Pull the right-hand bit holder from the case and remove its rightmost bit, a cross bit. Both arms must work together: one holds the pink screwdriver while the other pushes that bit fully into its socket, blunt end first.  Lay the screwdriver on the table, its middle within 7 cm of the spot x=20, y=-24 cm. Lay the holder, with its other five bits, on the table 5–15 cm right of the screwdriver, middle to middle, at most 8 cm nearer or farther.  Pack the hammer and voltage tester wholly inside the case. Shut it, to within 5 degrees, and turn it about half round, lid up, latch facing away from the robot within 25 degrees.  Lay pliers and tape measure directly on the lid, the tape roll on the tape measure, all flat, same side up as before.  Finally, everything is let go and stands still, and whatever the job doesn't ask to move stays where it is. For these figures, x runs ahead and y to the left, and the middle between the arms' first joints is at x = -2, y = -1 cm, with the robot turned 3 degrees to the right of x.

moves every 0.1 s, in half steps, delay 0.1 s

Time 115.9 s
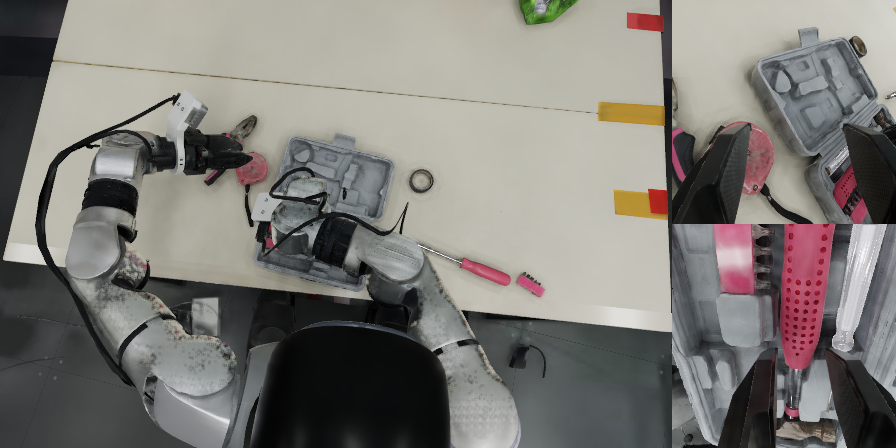C578 R486686286503600492525507597026e513632265 L459668318580554526556447436050e430627266

R513454504499516506500
R523472507497530510500
R530484514498540514500
R529486520498540514500
R529488520500544512500
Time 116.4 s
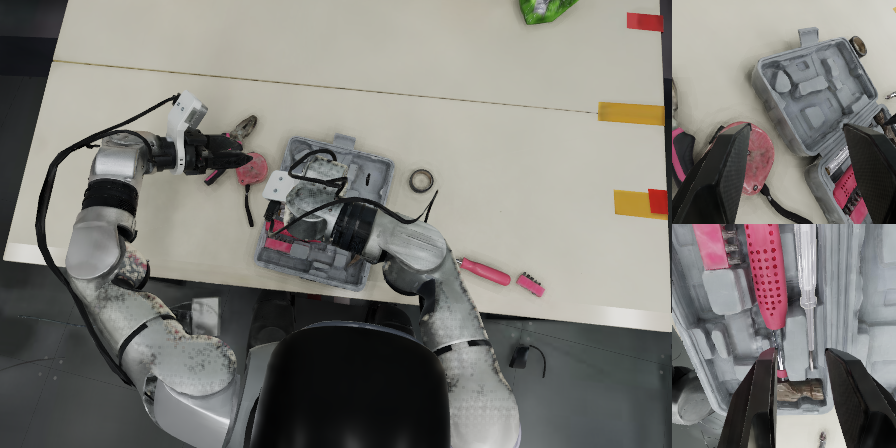C578 R490678290497600493540508591026e519628268 L459668318580554526556447436050e430627266

R531490518500546512500e542458517
R523492507496546515500e540470511
R517496504496542513500
R518494514499542508500
R525496519501544508500
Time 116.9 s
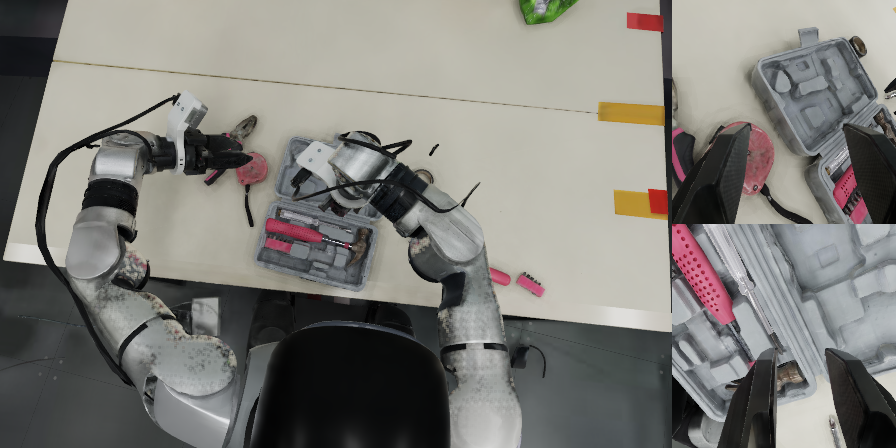C578 R498676296491600498568508573026e526622271 L459668318580554526556447436050e430627266

R525498519501544506500
R525500519501544506500
R523500521502544504500
R525502521504544503500
R523502521506544503500
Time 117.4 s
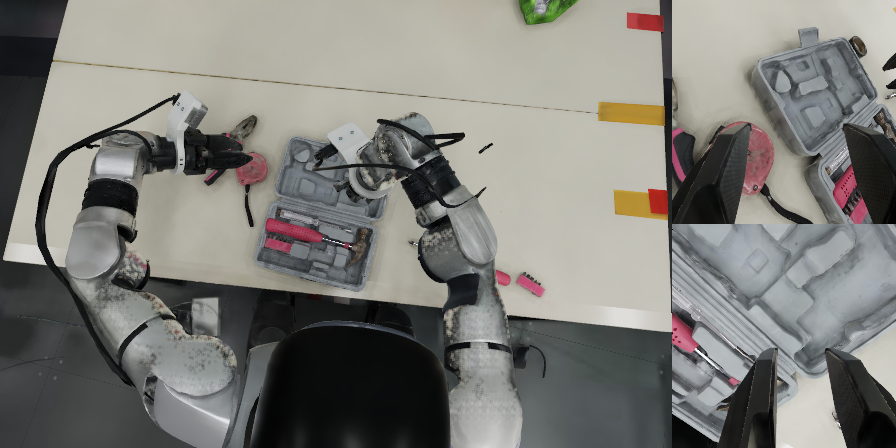C578 R505676302491599506588505548026e530624270 L459668318580554526556447436050e430627266

R521502522508544503500
R519500524510542503500
R519500526512542502500
R520500528516542502500
R517500526516542502500
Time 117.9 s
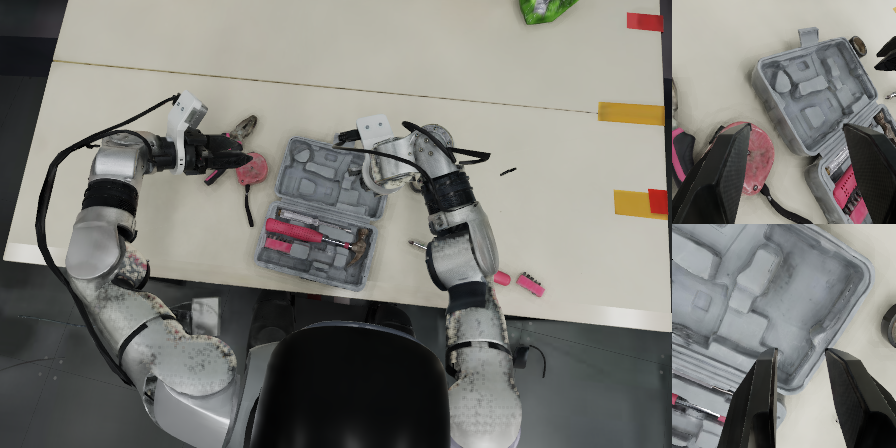C578 R511678307496599515599501517026e534631268 L459668318580554526556447436050e430627266

R510496519512526502500
R508496517512522502500
R510502515512522500500
R512504515512524500500
R508500513508516499500e489518491
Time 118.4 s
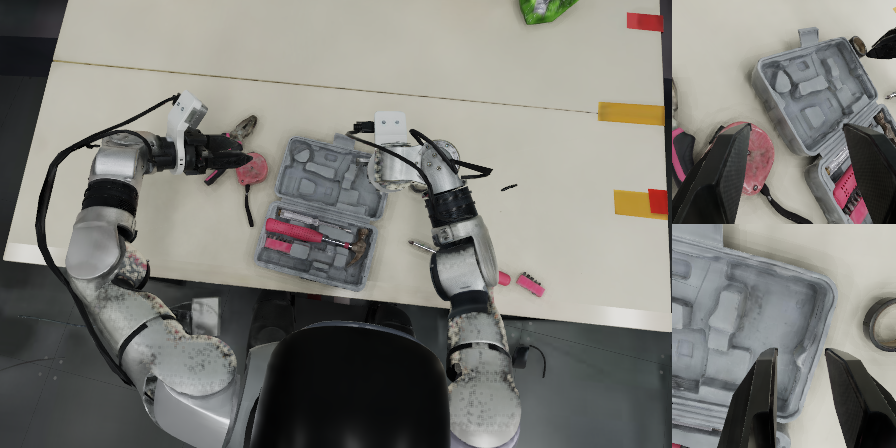C578 R515679311501597525600500495026e536637266 L459668318580554526556447436050e430627266

R507500511508514501500e485520492
R511502511508516499500
R518504512512520498500
R512502515512520498500
R505500509508512501500
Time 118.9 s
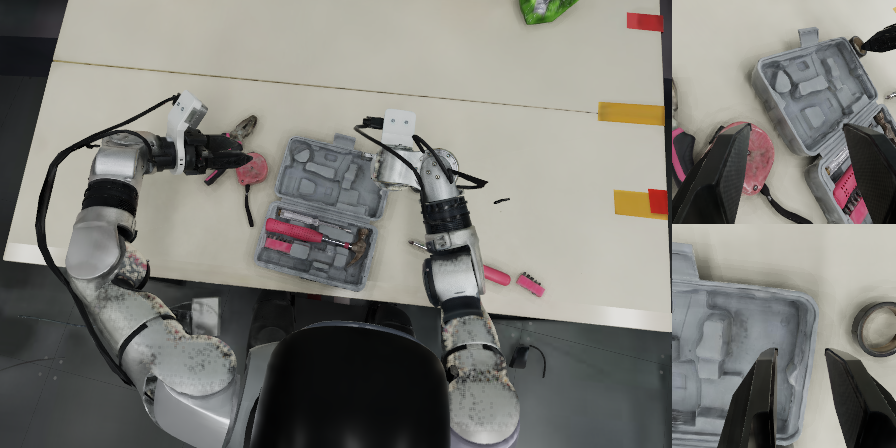C578 R517680313506595530598499482026e534641264 L459668318580554526556447436050e430627266

R501498506504506501500
hold
hold
hold
hold
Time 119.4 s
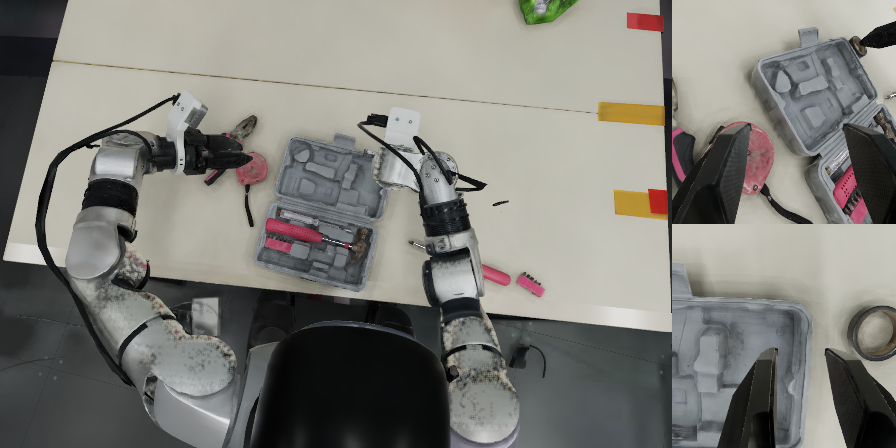C578 R518680314508595532597500478026e534641263 L459668318580554526556447436050e430627266

hold
hold
hold
hold
R503512496
R509520491500502500500
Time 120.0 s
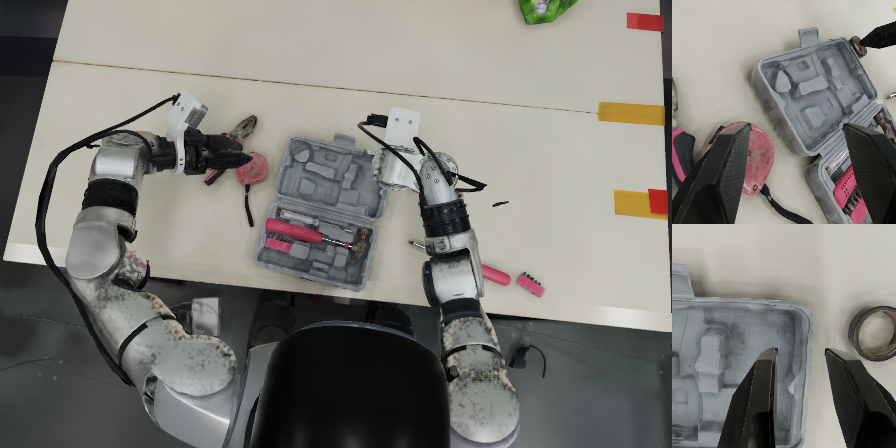C578 R518680314507594532597500478026e534642263 L459668318580554526556447436050e430627266

R511522493
R508518497
R504516501
R502516502
R502518500
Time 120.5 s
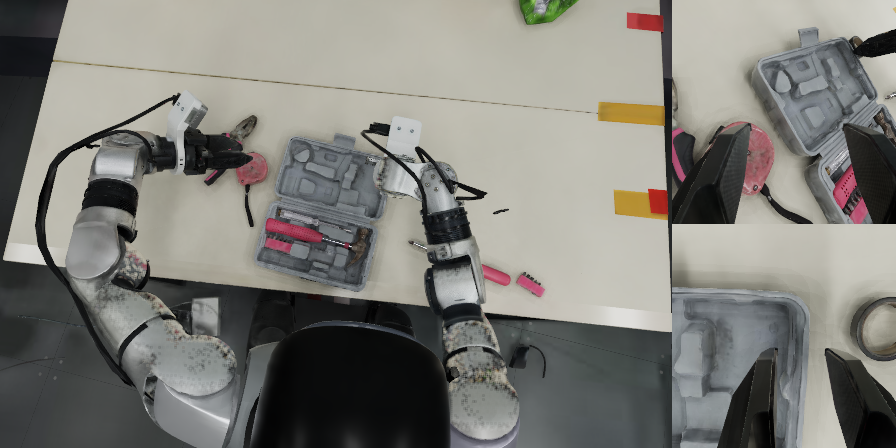C578 R519685313507594532597501477026e535644261 L459668318580554526556447436050e430627266

R504520498
R504520498
R504514499
R504508499
R504504499
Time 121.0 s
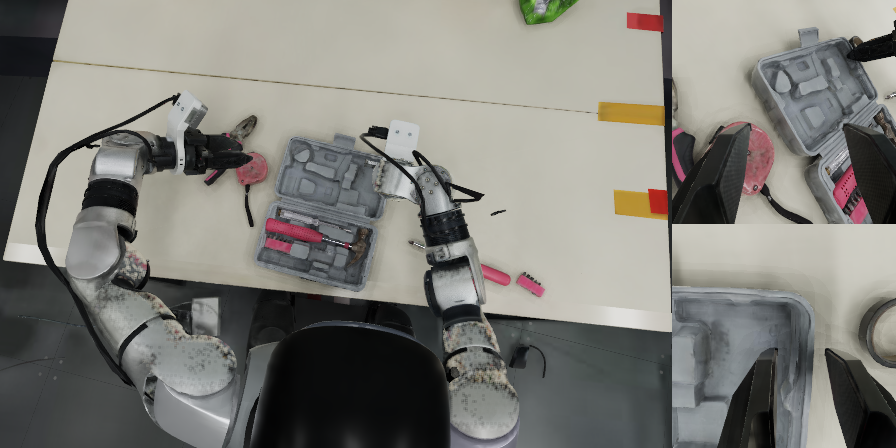C578 R519688312507594532597501477026e535645261 L459668318580554526556447436050e430627266

hold
hold
hold
hold
hold
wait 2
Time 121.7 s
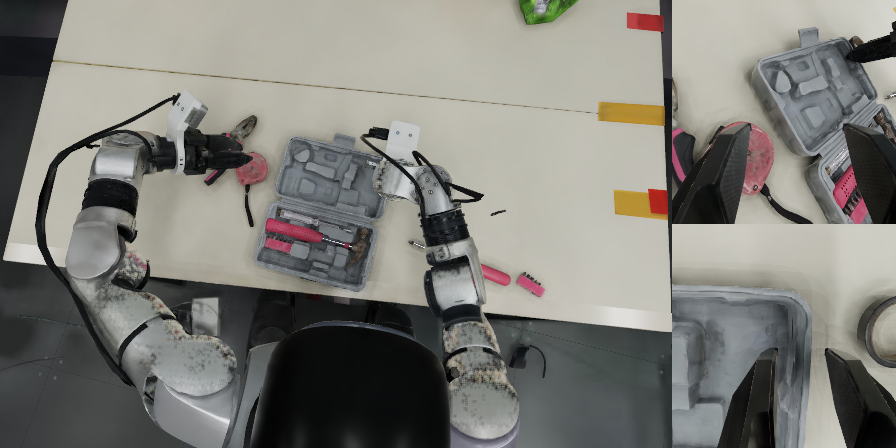C578 R519688312507595532597500477026e535645261 L459668318580554526556447436050e430627266

hold
R500500500500502500474
R500500500500502500475
R500500500500500500489
hold
hold
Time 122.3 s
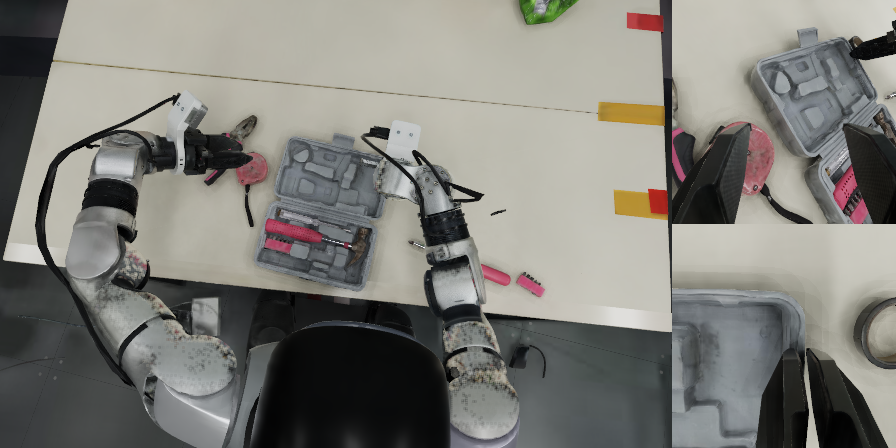C578 R520688313508594532597500476005e535645260 L459668318580554526556447436050e429627266

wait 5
R500486500518500496496 L510502497500500500528
R500472500533500492496 L519502493500500500528
R496460501545500488496 L527502488498500498515
R496456501547500488496 L529502488
R496454499549500488496 L529502488
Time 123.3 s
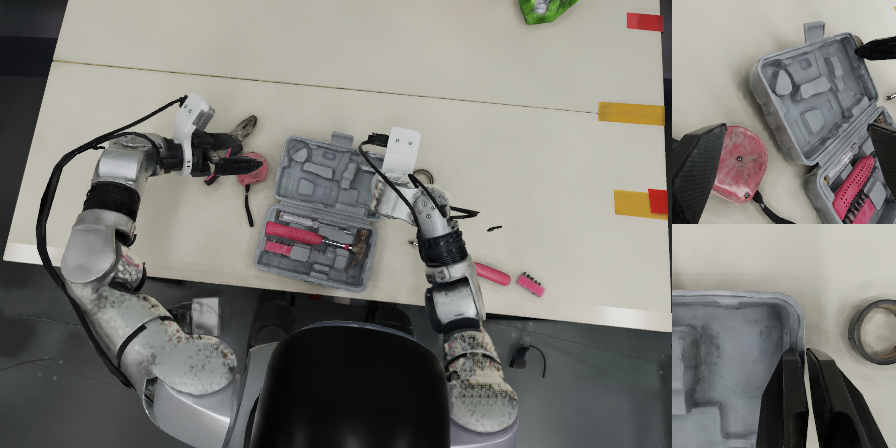C578 R519684312511587548597501476005e537651255 L462669317580554526556448436078e428627265

R494454497549500488496 L529500488
R496466499533500492496 L517500492
R496470497531500492496 L517500492
R497472494529500494496 L515502494
R497472492531500494496 L517500492
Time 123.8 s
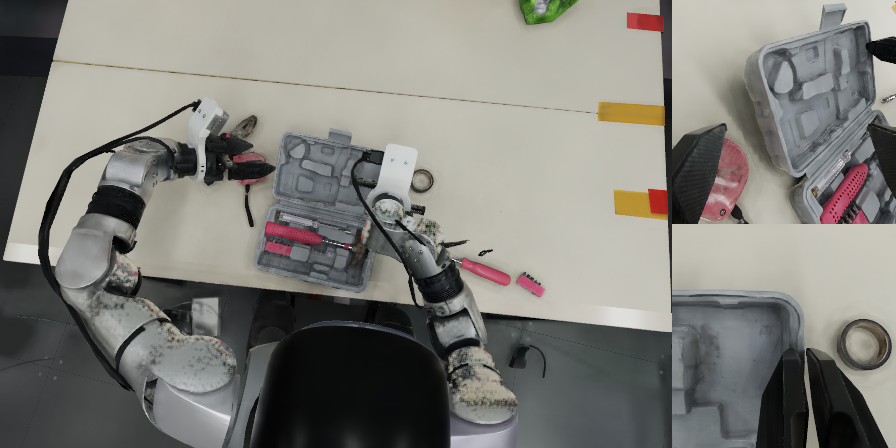C578 R519678311517569570597500477005e538656246 L467669315580554526556447436078e427627264

R498478496522500495496 L511500494
R497480494520500495496 L509500495
R497482492520502497496 L509500495
R497480492524502497496 L511500494
R497480492526502495496 L513500492
